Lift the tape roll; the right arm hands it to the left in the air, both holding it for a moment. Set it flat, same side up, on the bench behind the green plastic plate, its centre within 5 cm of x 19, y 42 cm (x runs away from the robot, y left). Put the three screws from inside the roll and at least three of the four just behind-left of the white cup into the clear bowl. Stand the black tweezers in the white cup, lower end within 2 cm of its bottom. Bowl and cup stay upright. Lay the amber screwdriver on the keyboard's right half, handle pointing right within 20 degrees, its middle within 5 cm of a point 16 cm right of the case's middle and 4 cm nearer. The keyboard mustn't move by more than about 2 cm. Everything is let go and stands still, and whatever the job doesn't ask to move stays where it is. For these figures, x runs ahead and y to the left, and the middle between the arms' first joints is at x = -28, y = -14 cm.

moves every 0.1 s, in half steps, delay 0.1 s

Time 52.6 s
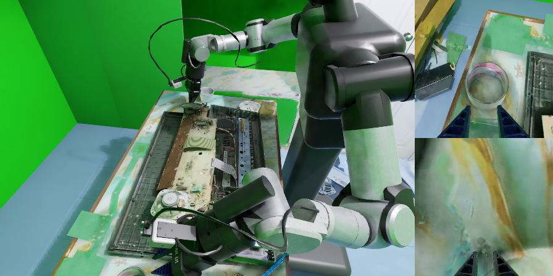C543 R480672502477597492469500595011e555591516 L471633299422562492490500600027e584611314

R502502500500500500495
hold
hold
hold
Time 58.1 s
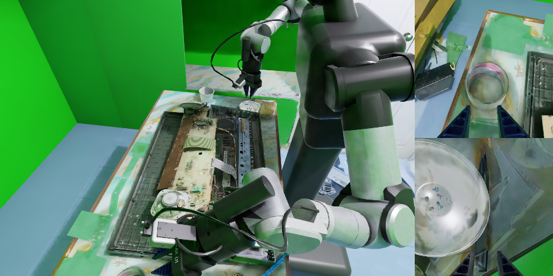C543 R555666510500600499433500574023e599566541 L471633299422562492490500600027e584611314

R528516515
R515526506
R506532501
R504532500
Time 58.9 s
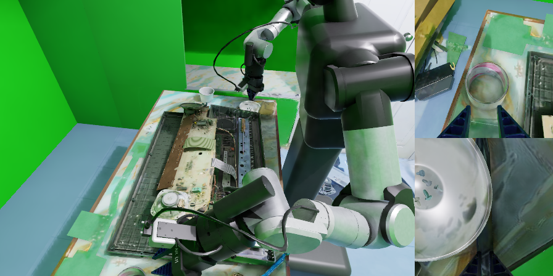C543 R559673513500600500435500576010e602567541 L471633299422562492490500600027e584611314

R502502498500500500491
R502502500500500500491
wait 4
R492502501500516500491
R482502504500532500491
R471500507500544500491
R463500510500552500491
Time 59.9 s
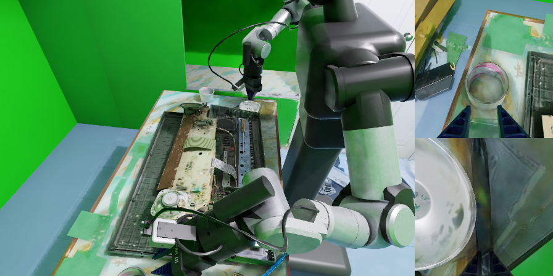C543 R557673513500600500449500586010e601569541 L471633299422562492490500600027e584611314

R465500508500548502491
R471500507500538502491
R486500504500520500515
R494500501500506500515
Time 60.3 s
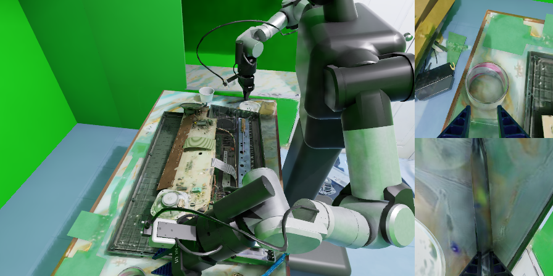C543 R551673515500600500477500597011e599573540 L471633299422562492490500600027e584611314

R498500498500500500512
hold
hold
hold
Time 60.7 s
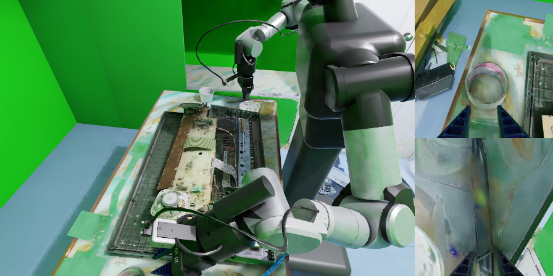C543 R551673515500600500478500598024e598574540 L471633299422562492490500600027e584611314

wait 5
R486490498
R469482494500496500500
R454486487
R448496486
R463510490
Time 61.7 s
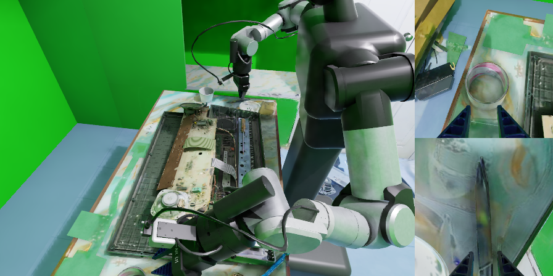C543 R544671513500600500476500597024e594577539 L471633299422562492490500600027e584611314

R475518495
R490512499500500500476
R496504500500500500476
R500502500500500500489
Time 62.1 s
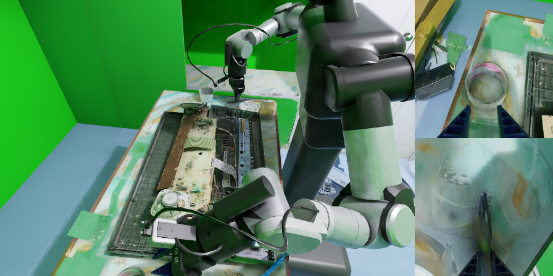C543 R540673512500600500476500597011e591581537 L471633299422562492490500600027e584611314

R500500500500500500491
R500500500500500500491
R500502500500500500491
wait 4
R496474498
R492450499
R454424503495500523491
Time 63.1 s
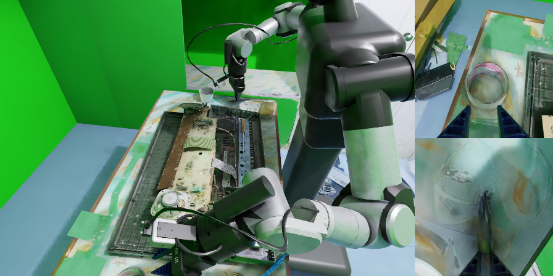C543 R540670512501600500476500597010e591579538 L471633299422562492490500600027e584611314

R426416507491500541491
R413418512488500552491
R407424513487500558491
R405428515487500558491
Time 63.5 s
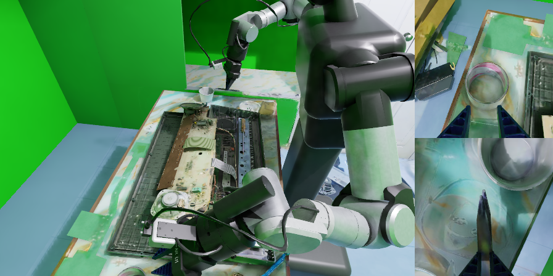C543 R523654513469595492477501597010e598565541 L471633299422562492490500600027e584611314

R407430513487500558491
R402442507487502558491
R398456504486500556491e530576499
R417480494489500544491e522610495
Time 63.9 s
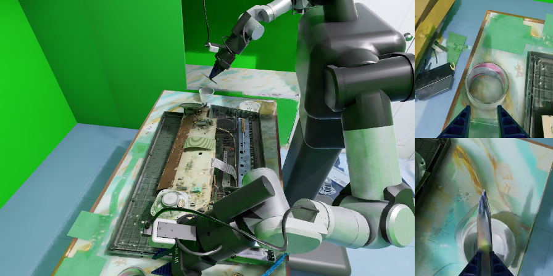C543 R501640515432571483476500597010e605558541 L471633299422562492490500600027e584611314

R433496492492504533491
R463500490494502517491
R490500497
R498496500
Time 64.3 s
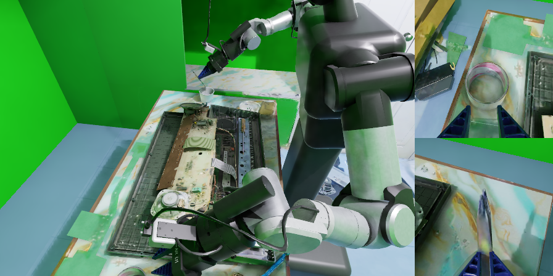C543 R490639513419556481477500597010e608575539 L471633299422562492490500600027e584611314

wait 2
R502524502
R506550501
R510564503500500496491
R508556501
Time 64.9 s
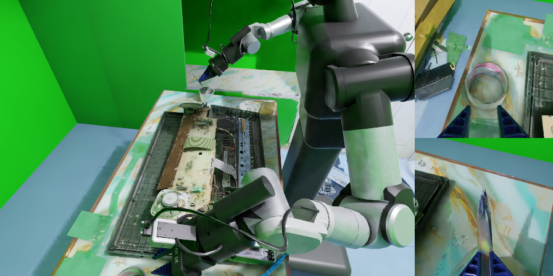C543 R491645514419556481477500597010e608579538 L471633299422562492490500600027e584611314

R504550502501500494491
R504548502503500490491
R500524502501500494491
R502506500
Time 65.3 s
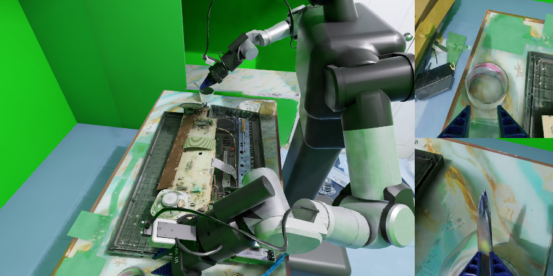C543 R492655514422560481476500597010e606583537 L471633299422562492490500600027e584611314

hold
hold
R500500500500500500515
R500500500500500500515
R500500500500500500511
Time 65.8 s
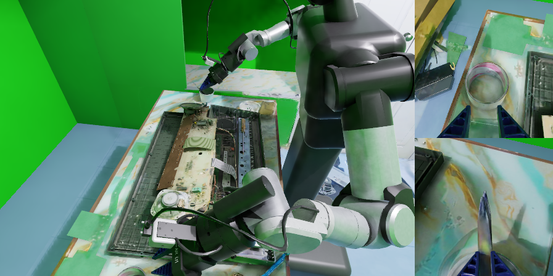C543 R492656514423560481476500597017e606584537 L471633299422562492490500600027e584611314

hold
hold
hold
hold
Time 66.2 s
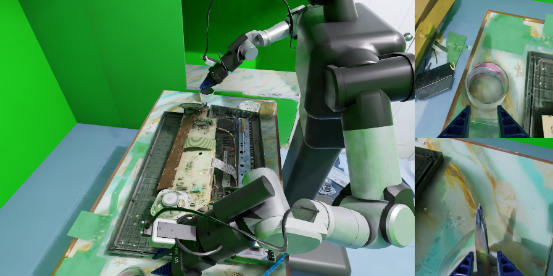C543 R492656514423560481476500597023e606582537 L471633299422562492490500600027e584611314

R519480504
R537462510
R556438514505500487516
R570424516507500473516
R555426510507498477519
